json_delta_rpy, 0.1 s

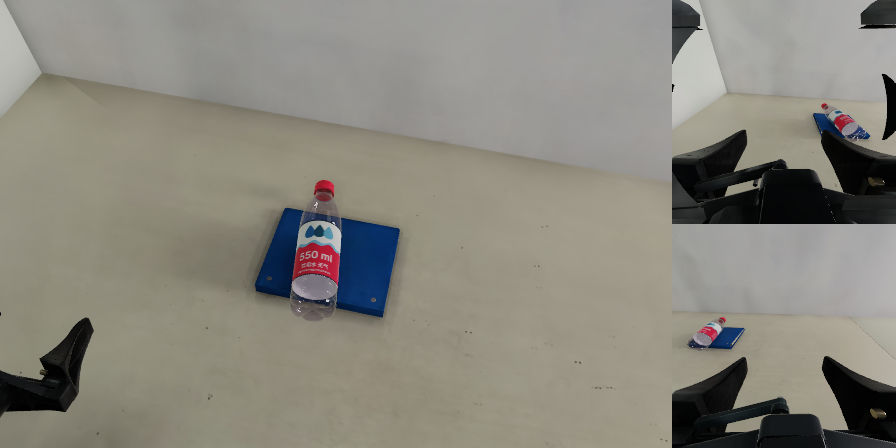R 176 -275 188, 95 10 -29, 11 -99 -1, 99. L 174 306 191, 96 6 -27, 7 -100 4, 99. Camera 18 -54 691, 58 16 -80, 26 -97 0

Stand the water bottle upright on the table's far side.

{"right": {"position": {"x": 4.8, "y": 4.7, "z": 14.5}, "rotation": {"roll": 0.9, "pitch": 2.2, "yaw": 0.6}}}
